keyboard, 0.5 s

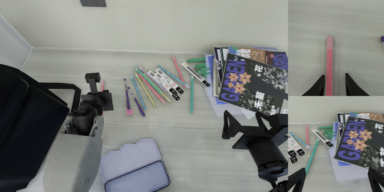R 284 404 121, 3 38 92, 100 2 -4, 89. L -170 527 246, -5 71 70, 100 -1 8, 29. Camera 550, -1 91 41, 100 1 0

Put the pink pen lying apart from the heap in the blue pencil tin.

L> d3 f11 w5 x1
